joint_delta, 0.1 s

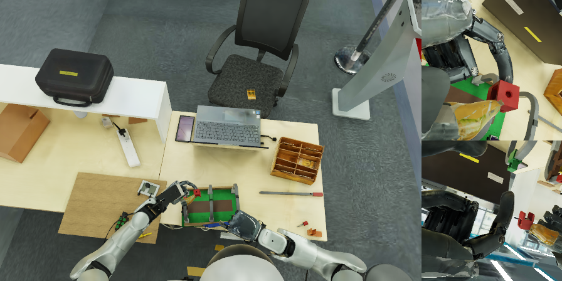R joints -43 -33 71 -118 64 7 6, 281 -20 229, 41 49 -77, 17 79 59, 41, tips 26 105 128, 18 151 137, 2 107 74, -19 110 78, -39 109 74. L joints -29 30 -38 -104 22 -2 14, 386 107 267, -11 -95 -28, -97 5 22, 20, tips 56 -117 111, 58 -146 129, 28 -105 68, 7 -114 72, -12 -119 68. Camera 74 43 1320, 46 1 -89, 5 -100 1

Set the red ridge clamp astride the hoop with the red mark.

R515508480528485494435498t500500500i500500500r500500500 L495534497530479468459480t500500500i500500500r500500500l500500500
